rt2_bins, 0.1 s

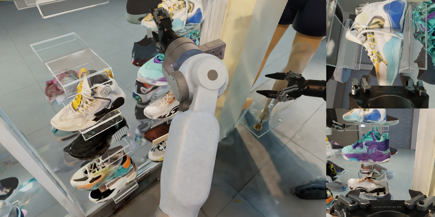R 418 -324 748, 92 28 -28, 29 -96 -1, 103. L 685 -85 928, 95 -31 0, -2 -7 -100, 67. Camera 212 261 1159, 55 -45 -71, -63 -78 0

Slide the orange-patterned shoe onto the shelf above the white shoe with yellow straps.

0 128 128 128 128 128 128 0 128 128 128 128 128 128 191
